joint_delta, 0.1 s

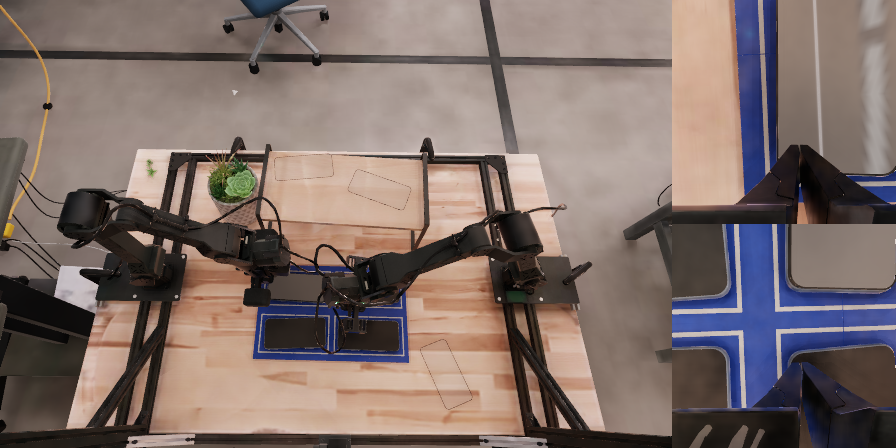R joints 11 117 81 -37 8 12, -59 -22 43, 7 30 -95, 100 -5 6, 0. L joints -1 88 44 -31 -2 3, 5 165 36, 5 -27 -96, -100 6 -6, 0. Camera -308 11 1028, 42 -1 -91, 0 -100 1

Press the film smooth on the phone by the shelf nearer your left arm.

R504496495497504505500 L506504507489502506500
